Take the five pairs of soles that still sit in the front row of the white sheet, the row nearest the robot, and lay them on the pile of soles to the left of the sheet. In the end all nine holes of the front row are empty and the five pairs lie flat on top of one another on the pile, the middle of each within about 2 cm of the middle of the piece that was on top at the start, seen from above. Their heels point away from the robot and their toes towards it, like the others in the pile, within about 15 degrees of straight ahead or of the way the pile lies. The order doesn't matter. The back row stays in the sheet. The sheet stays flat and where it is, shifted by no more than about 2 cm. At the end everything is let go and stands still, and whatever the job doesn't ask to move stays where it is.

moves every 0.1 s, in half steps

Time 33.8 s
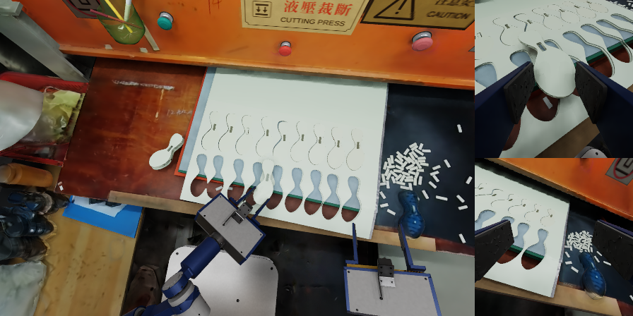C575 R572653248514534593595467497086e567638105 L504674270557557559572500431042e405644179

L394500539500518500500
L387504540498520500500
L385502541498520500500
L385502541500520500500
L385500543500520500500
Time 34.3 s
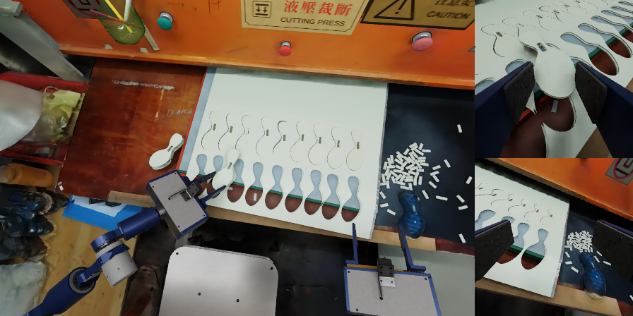C575 R572653248514534593595467497086e567638105 L474674281568557547558499418042e373651195

L381500543500520500500
L379500544500520500500
L381502541500520502500
L379498546500520502500
L385500543500518500500
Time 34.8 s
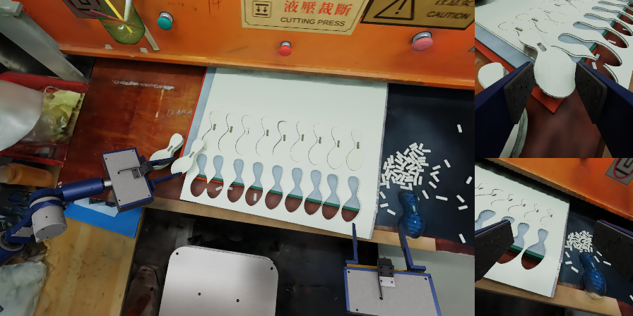C575 R572653248514534593595467497086e567638105 L443674292576557533540499409042e337638213

L393500540498516500500
L420510532500510500500
L443522522498506498500
L467526513e491488505
L491520505
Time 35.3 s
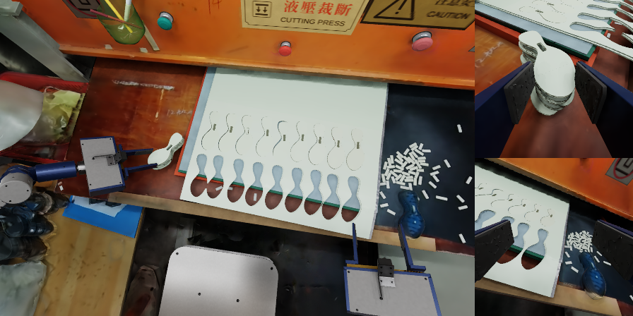C575 R572653248514534593595467497086e567638105 L426678299578556527534499406041e325627219

L498512502
hold
hold
hold
hold
L500500500500500500520
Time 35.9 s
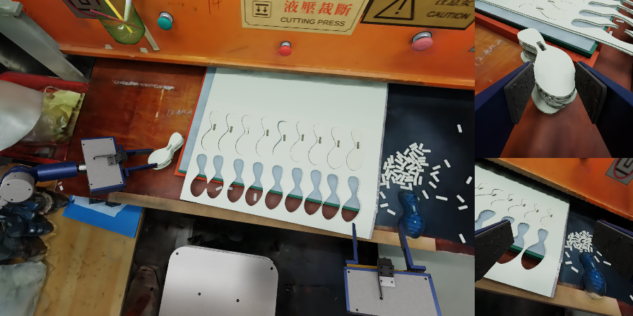C575 R572653248514534593595467497086e567638105 L425679299578556527534499406048e325627219

L500498500500500500520
L500500500500500500507
hold
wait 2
L499478496
L499458492
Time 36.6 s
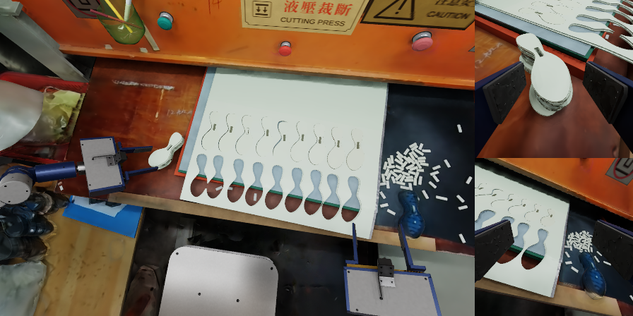C575 R572653248514534593595467497086e567638105 L426676298578556527534498406061e324626218

L497450476
L494450460
L493466465
L494482471
L498492484
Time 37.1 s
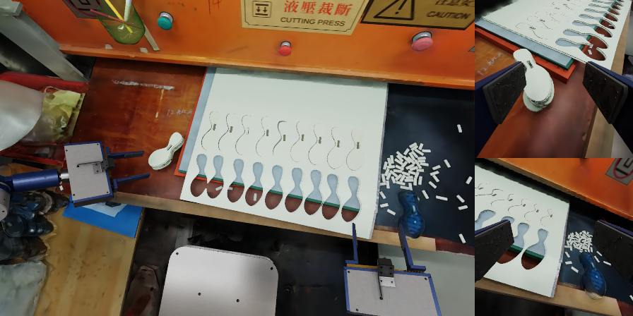C575 R572653248514534593595467497086e567638105 L425666291578556527533499406061e317623216

L499500496
hold
hold
hold
hold
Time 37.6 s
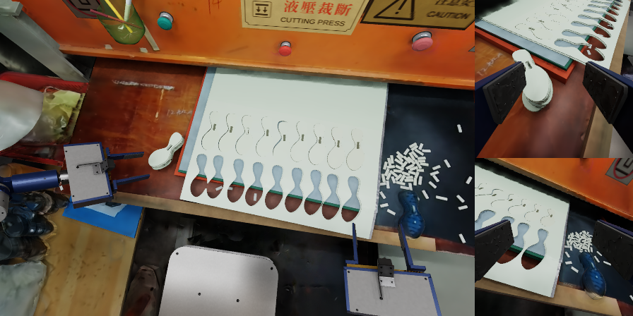C575 R572653248514534593595467497086e567638105 L425666291578556527533499406061e317623215

hold
hold
hold
hold
hold
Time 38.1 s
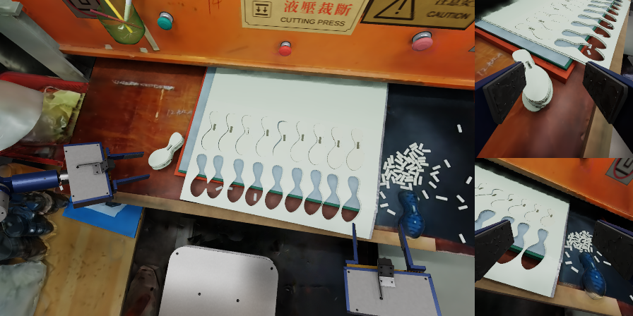C575 R572653248514534593595467497086e567638105 L425666291578556527533499406061e317623215

hold
hold
hold
hold
hold
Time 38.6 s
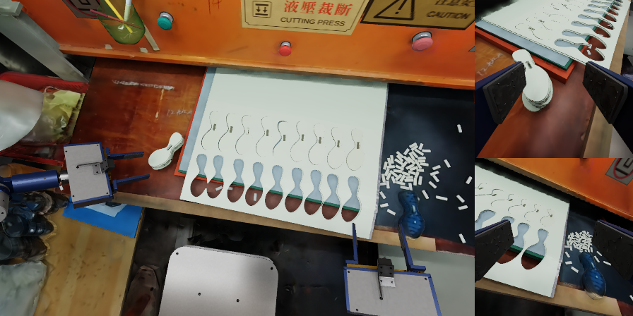C575 R572653248514534593595467497086e567638105 L425666291578556527533499406061e317623215

done
